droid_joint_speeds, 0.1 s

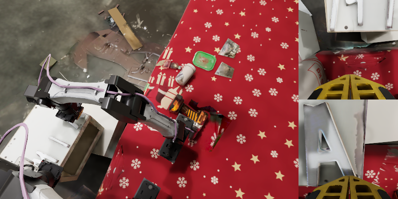R joints 19 127 112 -75 0 12, 405 -21 440, -1 0 -100, 12 -99 0, 0. L joints 6 84 79 -72 0 0, 296 194 548, 24 3 -97, 12 -99 0, 0. Camera 37 19 1180, 18 -31 -93, -86 -50 0

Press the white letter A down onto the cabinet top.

[-0.16, -0.95, -0.82, 0.21, 0.04, -0.16, 0.56, 0.00, 0.00, 0.00, 0.00, 0.00, 0.00, 0.56]
